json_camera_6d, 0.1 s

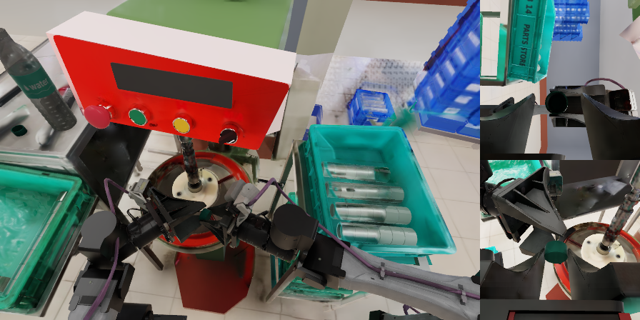R -72 125 530, -90 -33 28, 44 -68 59, 29. L -91 117 540, 77 -47 42, 4 -64 -77, 62. Camera 805, 3 -64 -77
{"right": {"position": [-0.072, 0.125, 0.530], "rotation": [0.005, -0.648, -0.761, 0.435, -0.684, 0.585], "gripper": 0.029}, "left": {"position": [-0.091, 0.117, 0.540], "rotation": [-0.632, -0.611, 0.476, 0.035, -0.637, -0.770], "gripper": 0.062}}

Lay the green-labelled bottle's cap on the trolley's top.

{"right": {"position": [-0.072, 0.124, 0.529], "rotation": [0.014, -0.645, -0.764, 0.435, -0.684, 0.585], "gripper": 0.000}, "left": {"position": [-0.091, 0.117, 0.540], "rotation": [-0.632, -0.611, 0.476, 0.035, -0.637, -0.770], "gripper": 0.019}}
